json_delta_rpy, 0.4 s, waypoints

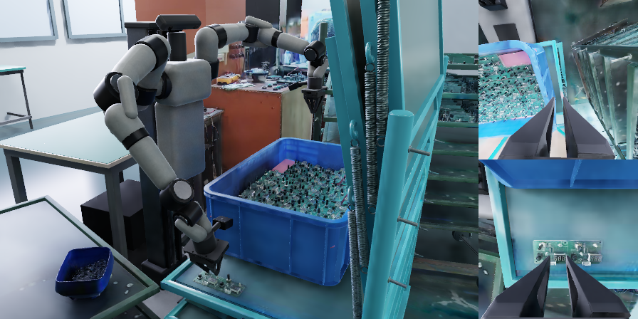R 360 -303 39, -1 28 -96, 100 10 1, 26. L 278 460 313, 1 4 -100, 6 100 4, 14. Camera 916 -975 666, -54 77 -34, 82 57 0

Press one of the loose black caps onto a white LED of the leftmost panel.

{"right": {"position": {"x": 2.8, "y": 1.6, "z": 133.0}, "rotation": {"roll": -2.0, "pitch": -0.5, "yaw": 0.3}, "grip": 0.11}, "left": {"position": {"x": -0.1, "y": 0.3, "z": 0.1}}}
